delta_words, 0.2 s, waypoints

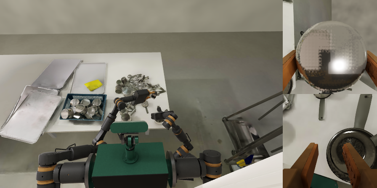R 139 1155 611, -28 84 47, 95 17 26, 24. L 95 1049 726, 87 28 40, 31 -95 0, 59. Camera 1265, 1 82 57, 100 -2 0

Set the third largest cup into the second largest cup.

R left 1 up 2 away 22 tipnear 7 cw 8 tipleft 13 close 1 L right 2 up 1 near 2 tipaway 0 close 11
